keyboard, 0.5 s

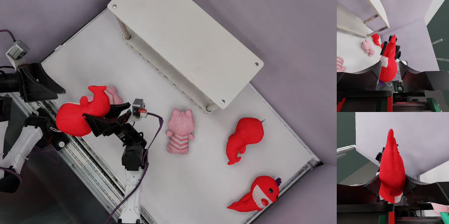R -240 829 58, -60 -39 70, 18 78 59, 61. L -337 796 111, 100 -1 6, 1 -93 -36, 57. Camera 1191, 0 100 6, 100 0 0

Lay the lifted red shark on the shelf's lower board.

R> a2 r5 w8 k3 q2 j5 x41 L> d13 w2 x1
